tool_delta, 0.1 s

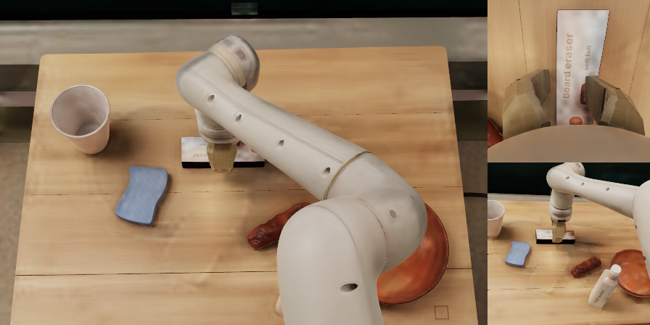R -37 1281 572, 0 100 -1, -5 1 100, 87. Camera 1326, 0 92 39, 100 0 0

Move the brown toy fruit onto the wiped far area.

R469460458499500486494
